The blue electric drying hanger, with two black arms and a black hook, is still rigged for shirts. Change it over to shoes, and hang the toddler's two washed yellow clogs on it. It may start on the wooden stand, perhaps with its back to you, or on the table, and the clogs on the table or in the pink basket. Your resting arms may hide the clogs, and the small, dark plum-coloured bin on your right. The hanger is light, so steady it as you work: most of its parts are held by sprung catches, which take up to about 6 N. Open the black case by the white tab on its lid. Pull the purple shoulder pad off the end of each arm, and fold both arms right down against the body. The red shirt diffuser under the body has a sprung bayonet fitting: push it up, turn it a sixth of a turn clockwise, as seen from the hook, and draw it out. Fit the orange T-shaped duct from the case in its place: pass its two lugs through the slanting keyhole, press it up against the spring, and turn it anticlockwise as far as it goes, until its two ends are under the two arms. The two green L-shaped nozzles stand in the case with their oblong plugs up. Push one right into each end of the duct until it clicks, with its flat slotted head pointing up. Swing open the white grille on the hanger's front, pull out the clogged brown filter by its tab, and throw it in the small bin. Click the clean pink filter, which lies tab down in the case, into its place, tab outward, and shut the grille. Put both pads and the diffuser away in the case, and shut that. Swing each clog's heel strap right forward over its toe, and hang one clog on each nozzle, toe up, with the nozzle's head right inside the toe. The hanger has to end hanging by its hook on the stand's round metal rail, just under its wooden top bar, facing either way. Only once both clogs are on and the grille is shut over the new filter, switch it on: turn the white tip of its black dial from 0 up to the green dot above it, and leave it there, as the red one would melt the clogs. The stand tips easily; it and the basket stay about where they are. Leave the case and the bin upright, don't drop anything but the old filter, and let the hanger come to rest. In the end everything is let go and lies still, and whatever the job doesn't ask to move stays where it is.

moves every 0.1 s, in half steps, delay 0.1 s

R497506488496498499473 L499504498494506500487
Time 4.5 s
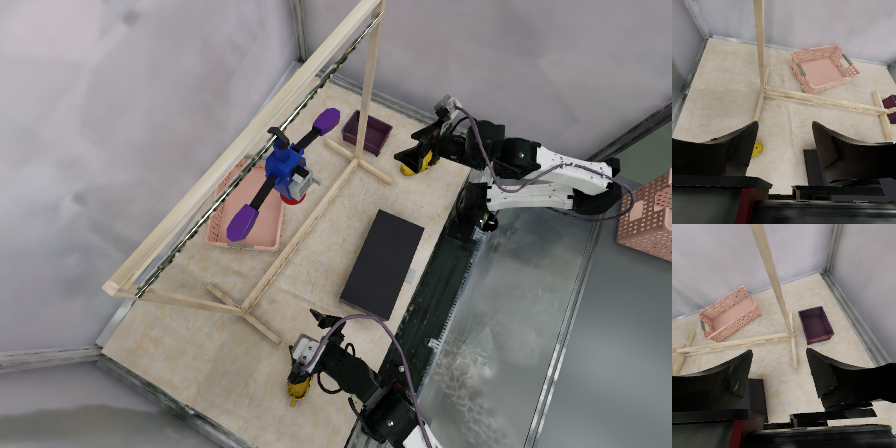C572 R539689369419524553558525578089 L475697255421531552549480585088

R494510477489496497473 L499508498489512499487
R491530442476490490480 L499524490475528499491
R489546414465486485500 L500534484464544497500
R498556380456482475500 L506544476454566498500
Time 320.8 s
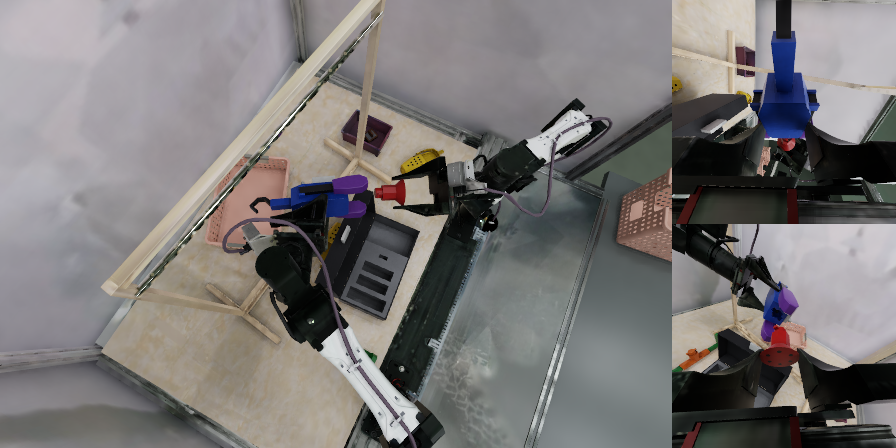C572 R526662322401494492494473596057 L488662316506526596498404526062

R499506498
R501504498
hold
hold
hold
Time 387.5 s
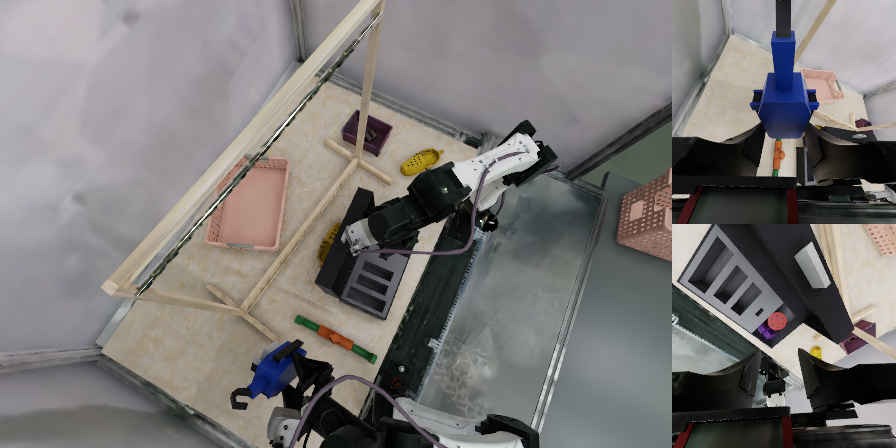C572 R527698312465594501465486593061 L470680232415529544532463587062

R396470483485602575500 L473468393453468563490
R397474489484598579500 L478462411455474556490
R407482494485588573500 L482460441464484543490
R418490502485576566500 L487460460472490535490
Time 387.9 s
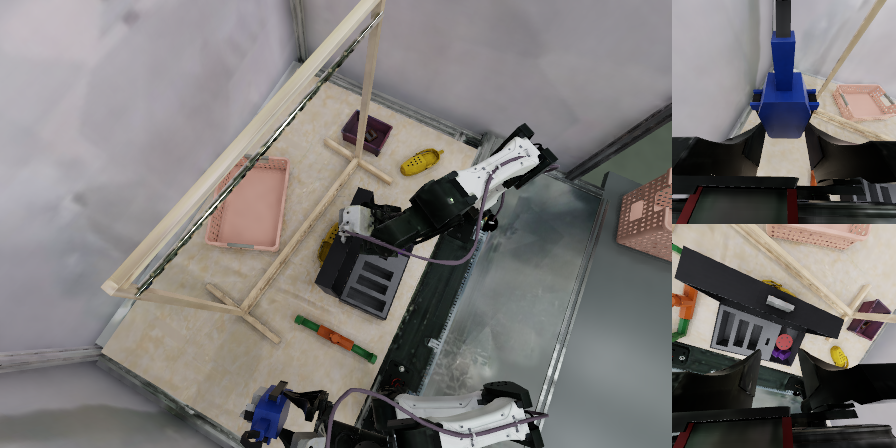C572 R515694308442579518515488598061 L468682214403514520519491598062

R434490508488560555500 L490460480483496528490
R446492508492546546500 L493460489487498522490
R460488507495532535500 L492464494492500517490
R471488506497522526500 L494468493494500514490
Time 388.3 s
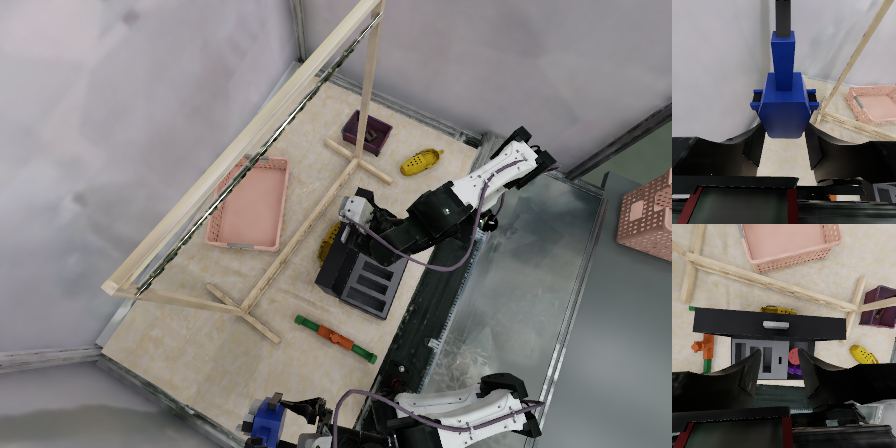C572 R509695309434569528537497593061 L467681212402509518518498598062

R479490506499514519500 L495470495495500514490
R483492507502512516500 L495470495495500514490
R485494506502510514500 L494468493497498513490
R485494506503508512500 L494468493497498513490
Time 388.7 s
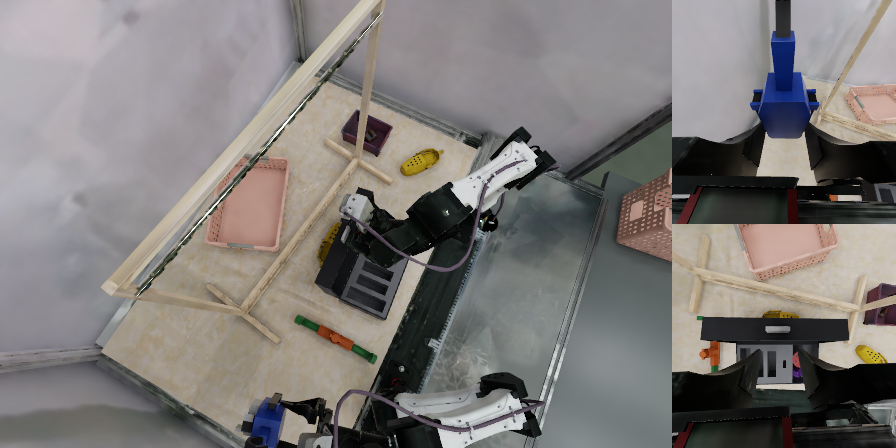C572 R508694308433568529539499592061 L467680212402509518518498598062

R485494506503508512500 L494468493497498513490
R485494506503508512500 L494468493497498513490
R485494506503508512500 L494468493497498513490
R485494506503508512500 L494468493497498511490
R485494506503508512500 L495470495497498511490
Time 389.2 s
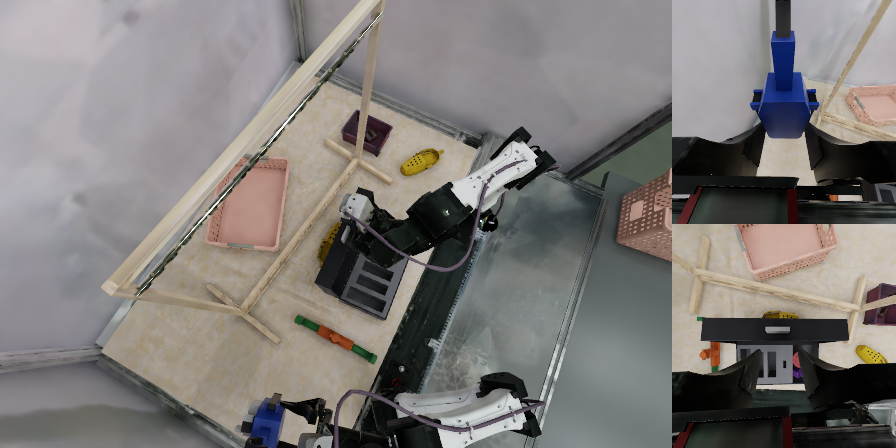C572 R508694309432567530540500592061 L467679212402507518518499598062

R487496506503508510500 L495476497498498509490
R491498505502506506500 L497480497500498506490
R496502501 L497482497
L497484497
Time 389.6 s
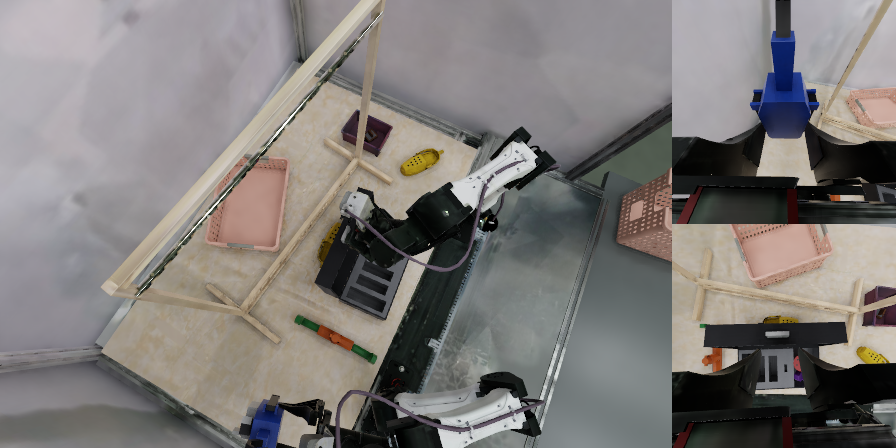C572 R506693309431565532542501591061 L467678212402505518518500598062

L497484497
L497484497
R499504498 L497484497
R499504498 L497484497
R499504498 L497484497
R500504500 L498486499
R500504500 L499486498
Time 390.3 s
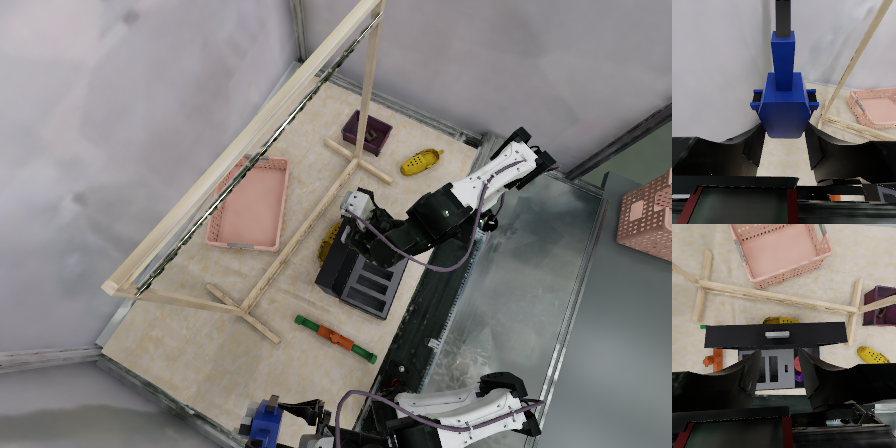C572 R506693309431564532543501590061 L466678211402505517517500598062

R498504501 L499488498
R498504501 L501488498
R500504500 L502488499
R500504500 L502490499
R500504500 L502490499
R500504500 L502490499
R500504500 L502490499
R500504500 L501490498
R500504500 L502490499
R500504500 L502490499
R492514502 L501490498
R486524504502498499500 L501490498
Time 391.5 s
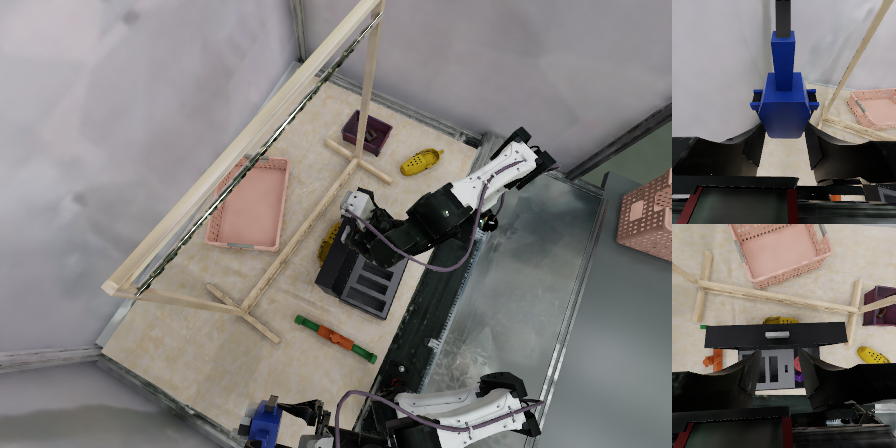C572 R506693309430564532543501590061 L466678211402505517517500598062

R477532506 L501490498
R471530508501496502500 L501490498
R467520509 L501490498
R468514511499496504500 L502490499
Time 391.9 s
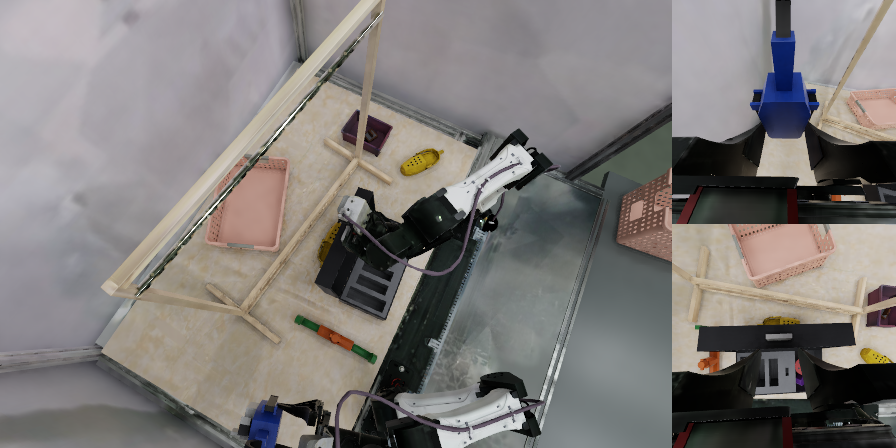C572 R504698310430564533543500590061 L466678211402505517517500598062

R475508507 L502490499
R480510503 L502492499
R482512503 L500494500
R484514502500496500500 L500496500
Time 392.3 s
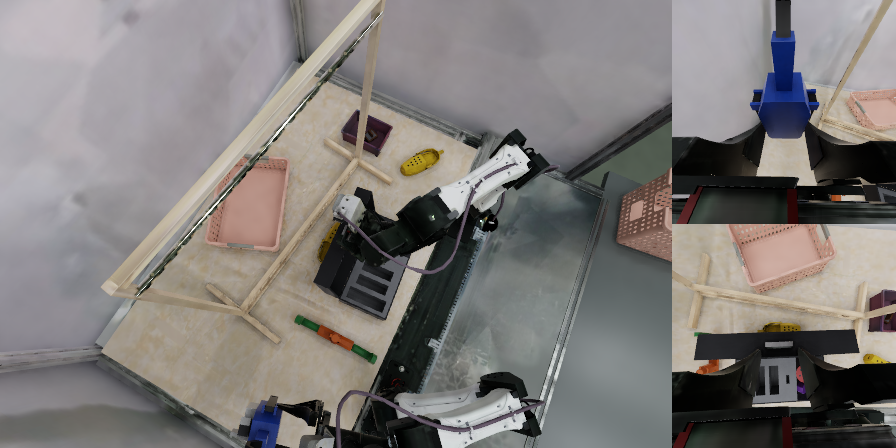C572 R501699311429562533543501590061 L466677211402504517517500598062

R488512501 L500496500
R492512500
R496512499499496496500 L500496500
R496510499498496494500 L500496500
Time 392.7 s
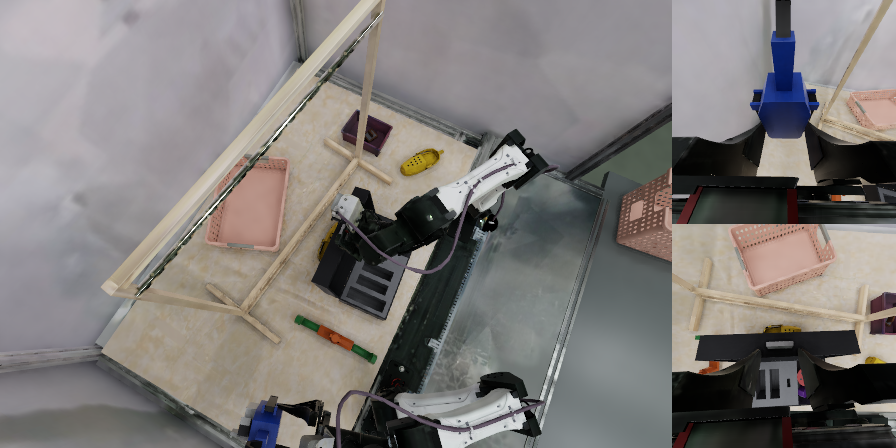C572 R500699311428560533543502590061 L466677211402504517517500598062

R498506501499496496500
R498500501
hold
hold
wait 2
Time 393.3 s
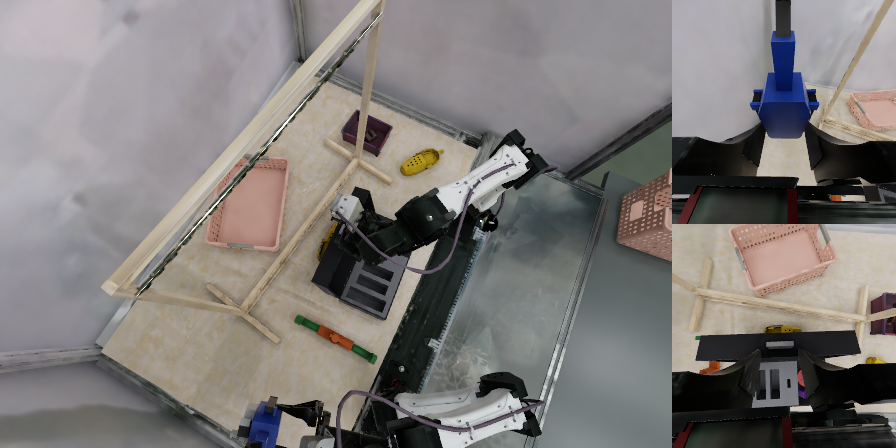C572 R500699311428560533543501590061 L466676211401504517517500599062

hold
hold
hold
hold
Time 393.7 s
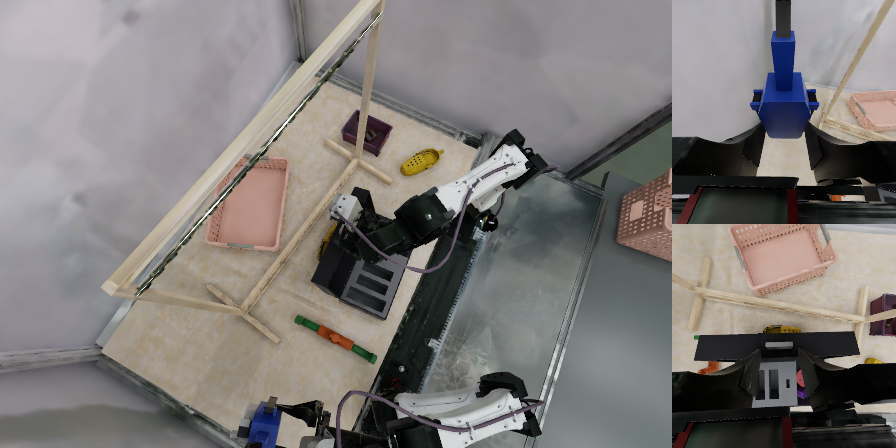C572 R499699311428561532542501591061 L466676211401504517517500599062

R501500496
R503500497
hold
hold
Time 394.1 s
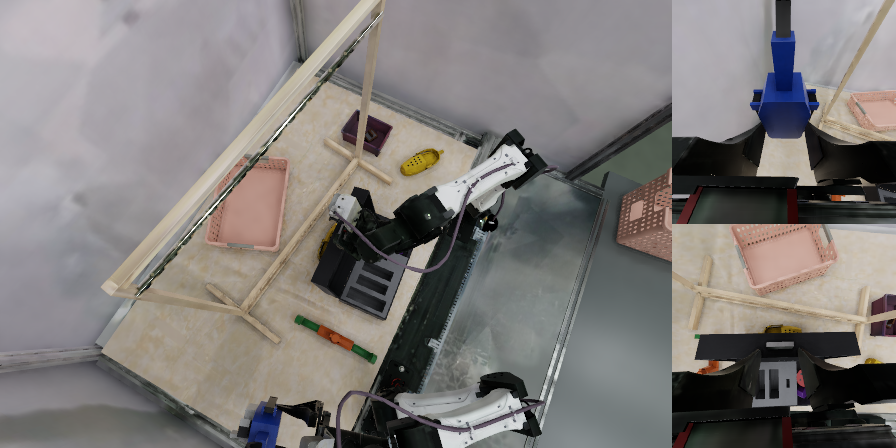C572 R499699311428562532541501591061 L466676211401504517517500599062

R498500501
R493500504
R491500506
R488498508
R484498511
R486496508
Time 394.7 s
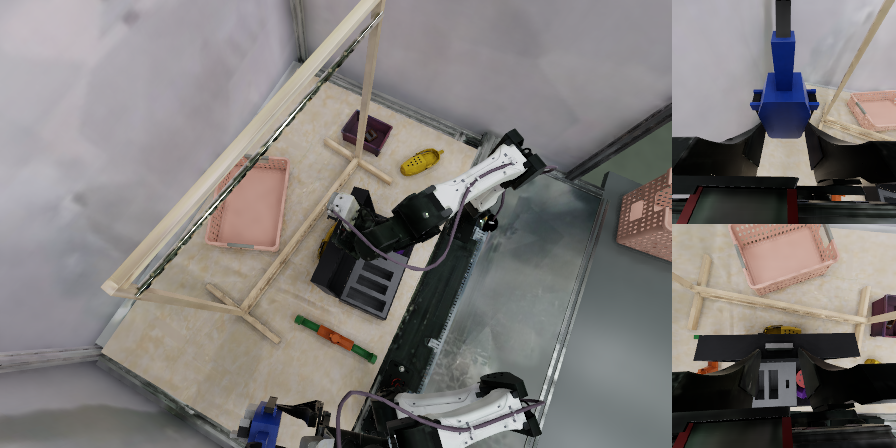C572 R498700312429562531541501591061 L466676211401504517517500599062

R489496505
R492494502
R494494500
R494494500
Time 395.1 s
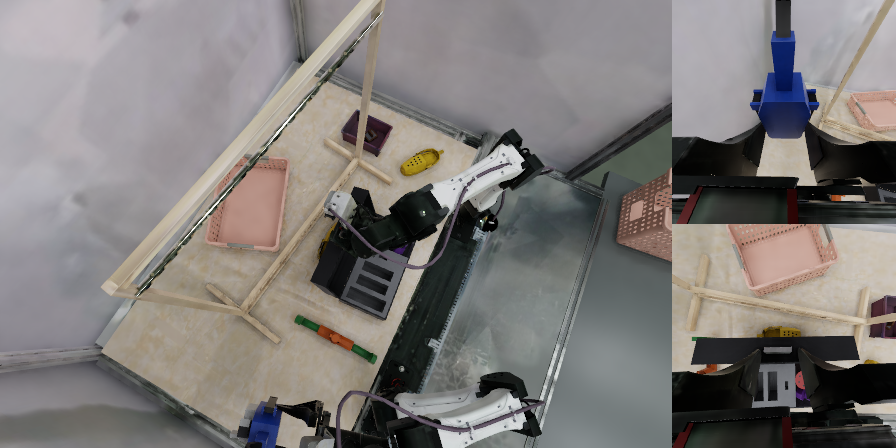C572 R497700313429563532541500591061 L466676211401504517517500599062

R494494500
R494494500
R494494500
R494494500
R494494500
R494494500
R494494500
R496494499
R496494499
R496494501
R498494501
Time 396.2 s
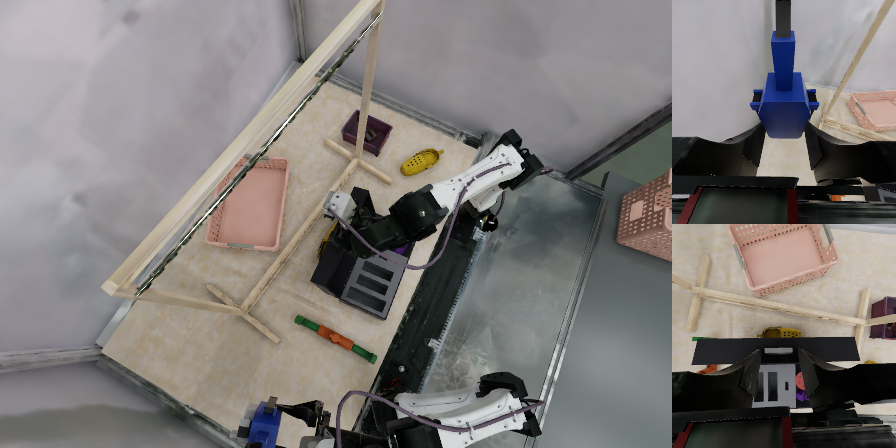C572 R497700313429563531541501591061 L466676211401504517517500599062

R498496501
R498496501
R498496501
R498496501
R498496501
R498496501
R498496501
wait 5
R495498505500504500500
R492494508
R492496508
R498500509
R504506507501502498495
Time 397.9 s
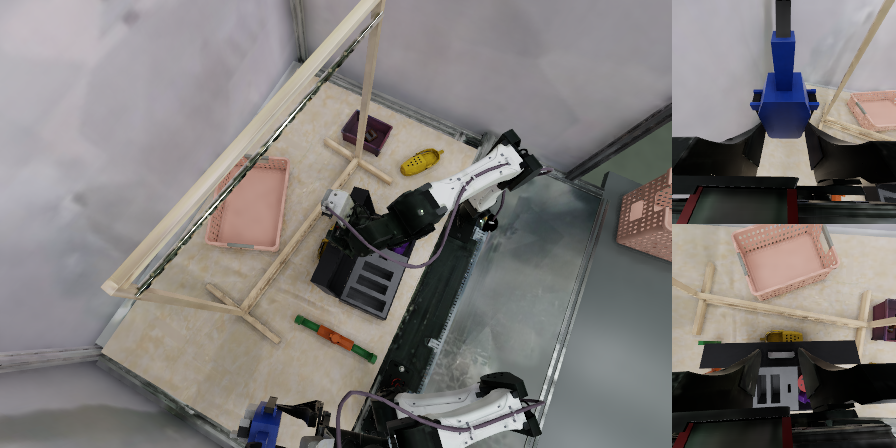C572 R495698313428561531542503591061 L466676211401504517517500599062

R505506505501502498495
R505506505501502498495
R505506505501502498492
R505506505501502498495
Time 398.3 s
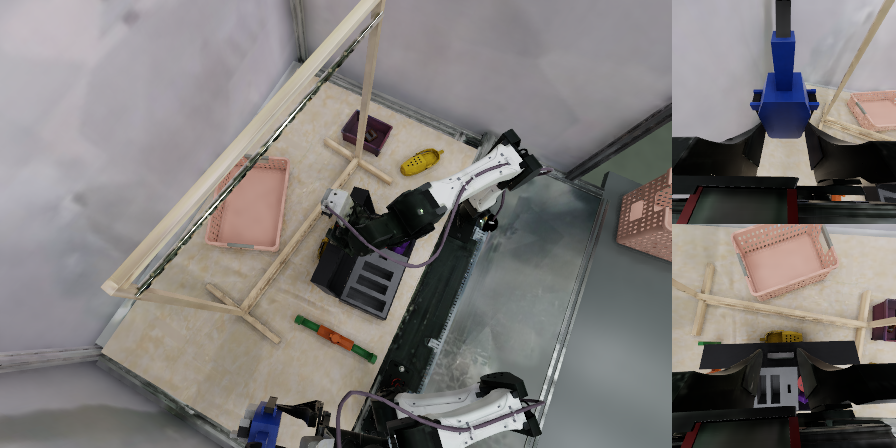C572 R495698313428561531542503591055 L466676211401504517517500599062

R505506505501502498492
R505506505501502498492
R505506505501502498495
R505506505501502498492
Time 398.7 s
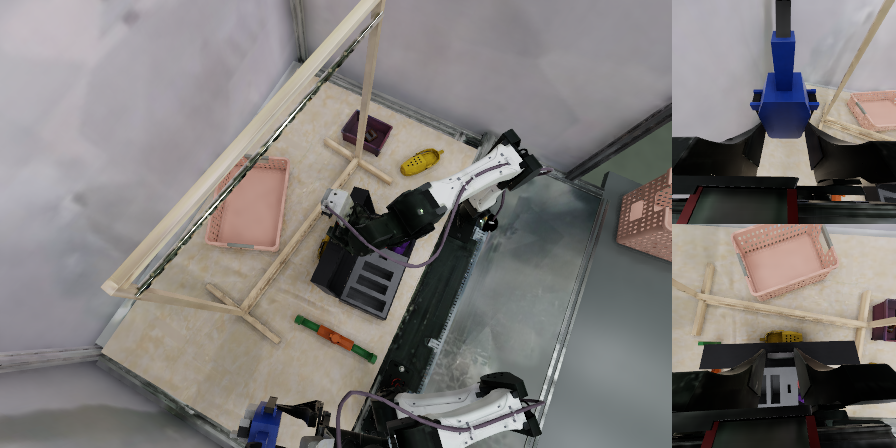C572 R495698313428561531542503591045 L466676211401504517517500599062

R505506505501502498492
R505506505501502498495
R504506501501500498492
R502506501501500498495
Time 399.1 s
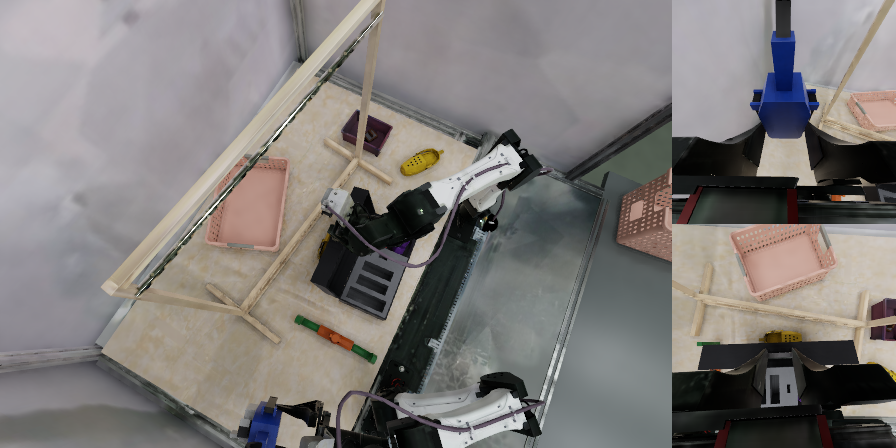C572 R495698313428561532542502591040 L466676211401504517517500599062

R502504501501500498495
R514500496499500498495
R524494489499498498506
R549498481500500494500
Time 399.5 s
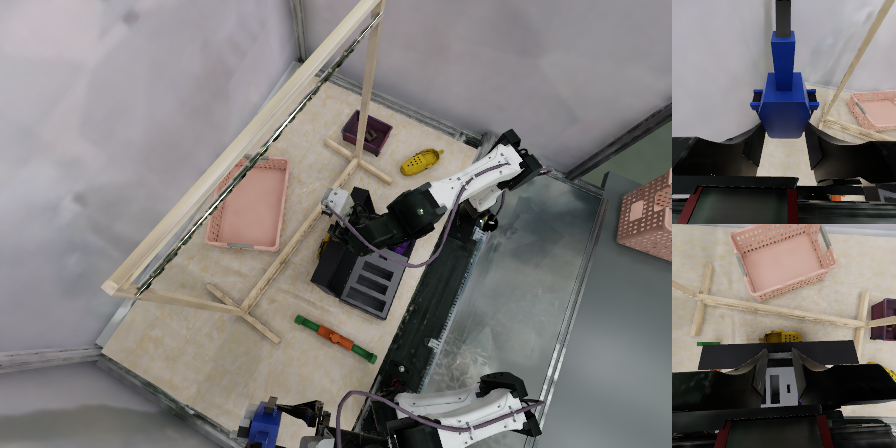C572 R495698313428561532542502591040 L466676211401504517517500599062

R574500476500500492500
R597500467499500488500
R611502459496496485500
R615512458493496483500
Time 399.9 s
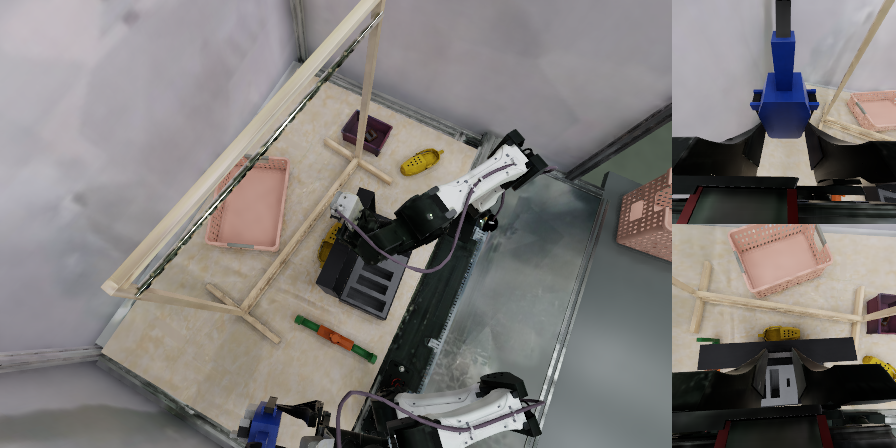C572 R501697311428561535544501590040 L466676211401504517517500599062

R615522458493496481500
R613532459493496481500
R613540459492496479500
R609552460492496479500
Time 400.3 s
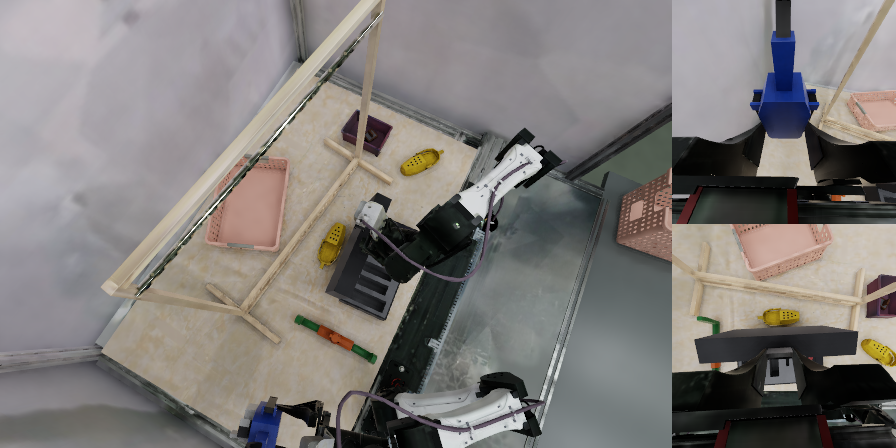C572 R516697304430564533544501590040 L466676211401504517517500599062

R605560461492496479500
R602570462492496477500
R596578464491496475500
R574564474490498478500
